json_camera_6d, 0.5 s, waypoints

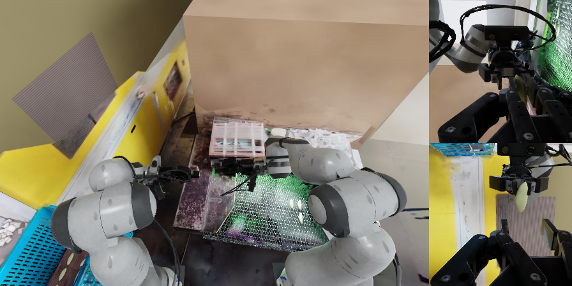R 10 119 983, -100 5 3, -6 -62 -79, 45. L -82 146 959, 100 0 1, -1 62 78, 18. Camera 1129, -3 -62 -79
{"right": {"position": [0.010, 0.119, 0.983], "rotation": [0.020, 0.786, -0.618, -0.059, -0.616, -0.786], "gripper": 0.045}, "left": {"position": [-0.082, 0.146, 0.959], "rotation": [0.004, 0.782, -0.623, -0.009, 0.623, 0.782], "gripper": 0.018}}

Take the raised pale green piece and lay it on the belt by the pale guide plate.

{"right": {"position": [0.004, 0.118, 0.981], "rotation": [0.019, 0.788, -0.615, -0.030, -0.614, -0.789], "gripper": 0.045}, "left": {"position": [-0.071, 0.145, 0.965], "rotation": [0.017, 0.783, -0.622, 0.024, 0.621, 0.783], "gripper": 0.000}}
